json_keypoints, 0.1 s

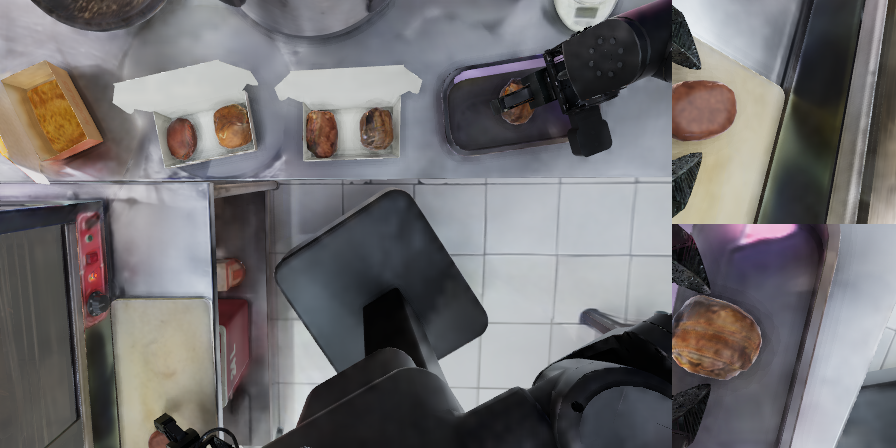R 206 -520 34, 1 0 -100, 19 98 0, 81. L -13 533 30, 16 72 -67, 98 -22 0, 75. Camera 255 -169 875, -7 11 -99, -55 -84 -5
{"right": {"points": [204.8, -519.7, 154.4, 195.9, -569.7, 34.5, 215.3, -470.2, 34.4]}, "left": {"points": [-32.9, 445.7, 110.5, 33.0, 522.2, 30.2, -59.7, 542.9, 29.9]}}

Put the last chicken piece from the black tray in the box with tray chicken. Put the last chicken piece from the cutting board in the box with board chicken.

{"right": {"points": [203.2, -518.5, 152.6, 193.9, -568.8, 32.7, 213.1, -468.6, 32.5]}, "left": {"points": [-33.0, 447.0, 109.7, 32.7, 523.6, 29.2, -59.8, 544.4, 29.3]}}
